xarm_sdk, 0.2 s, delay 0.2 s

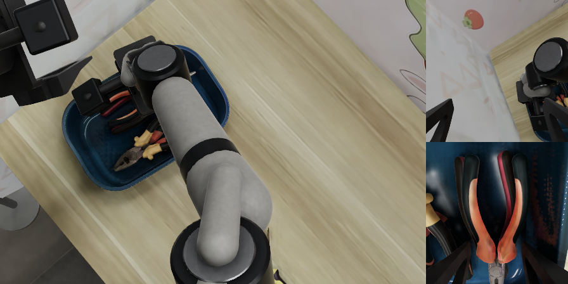R 337 233 34, -5 2 -100, 27 96 1, 51. L 279 255 371, 79 2 -61, -30 -85 -43, 89. Camera 218 -56 1017, 14 16 -98, 75 -66 0
right.set_servo_cartesian([337.3, 233.1, 34.4, 179.5, -3.1, 164.6])
right.set_gripper_position(478)
left.set_servo_cartesian([279.1, 254.8, 370.8, -144.9, -42.1, -44.8])
left.set_gripper_position(843)

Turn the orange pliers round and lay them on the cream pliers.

right.set_servo_cartesian([337.5, 232.6, 33.9, 179.6, -3.0, 164.7])
right.set_gripper_position(106)
